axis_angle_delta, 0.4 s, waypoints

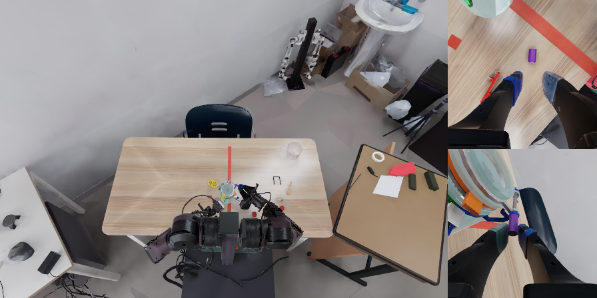R 314 -51 105, 65 75 -10, 42 -25 87, 10. L 168 67 64, 32 -40 -86, -78 -62 0, 21. Camera -195 22 1337, 51 1 -86, 2 -100 0

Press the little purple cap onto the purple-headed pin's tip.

right position: 0.0 0.0 0.0; rotation: 0.69 0.72 -0.08 0.7; gripper: 0.0
left position: -0.7 0.2 -1.1; rotation: 0.22 0.41 -0.89 3.0; gripper: 2.1
